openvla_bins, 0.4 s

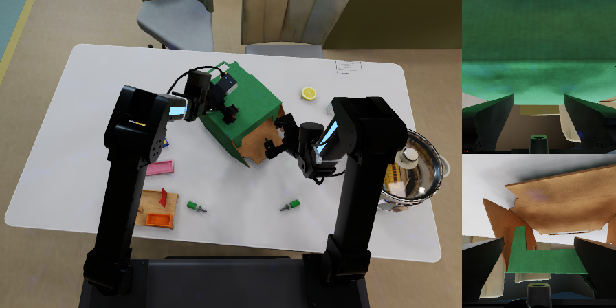R 158 -59 924, -33 -37 87, -90 38 -18, 83. L -2 -169 921, 59 -15 80, -62 -71 32, 70. Camera 912, 0 -40 -92

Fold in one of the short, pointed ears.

150 118 157 141 125 138 255 128 128 128 128 128 128 213
